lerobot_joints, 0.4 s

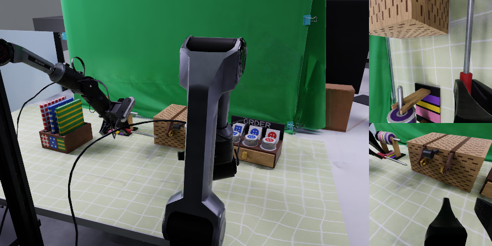R joints 0 103 -18 -31 -62 6, 352 -201 85, 83 44 -34, 47 -88 -1, 39. L joints -24 112 -71 -7 20 81, 439 96 69, 50 -27 -82, -84 7 -54, 13. Camera -370 -413 490, 87 31 -39, 34 -94 0
{"right_j1.pos": 0.5, "right_j2.pos": 102.6, "right_j3.pos": -18.2, "right_j4.pos": -30.9, "right_j5.pos": -62.2, "right_j6.pos": 6.5, "right_grip.pos": 39, "left_j1.pos": -23.7, "left_j2.pos": 112.3, "left_j3.pos": -71.3, "left_j4.pos": -6.7, "left_j5.pos": 19.7, "left_j6.pos": 81.0, "left_grip.pos": 13}

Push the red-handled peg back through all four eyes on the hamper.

{"right_j1.pos": 0.5, "right_j2.pos": 102.6, "right_j3.pos": -18.2, "right_j4.pos": -30.9, "right_j5.pos": -62.2, "right_j6.pos": 6.5, "right_grip.pos": 40, "left_j1.pos": -23.1, "left_j2.pos": 115.1, "left_j3.pos": -76.8, "left_j4.pos": -6.0, "left_j5.pos": 20.4, "left_j6.pos": 80.6, "left_grip.pos": 0}
